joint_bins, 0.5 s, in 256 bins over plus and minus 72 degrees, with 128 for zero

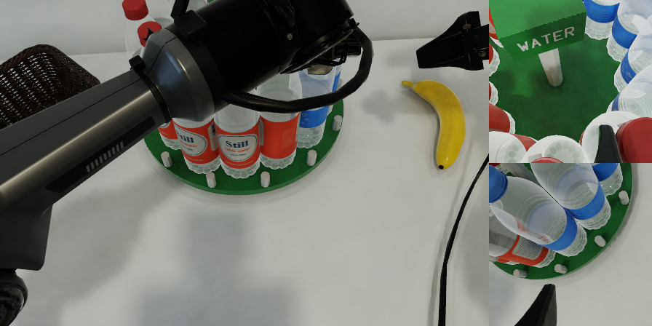R joints -13 84 -69 43 67 -46, 349 -225 251, 43 52 -73, 43 -83 -34, 100. L joints -58 109 -105 33 68 -55, 354 -28 254, 63 -6 -77, -10 -99 0, 46. Camera -8 10 587, 54 3 -84, -1 -100 -4

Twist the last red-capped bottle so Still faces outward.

128 128 128 128 128 128 255 128 127 129 128 127 129 51
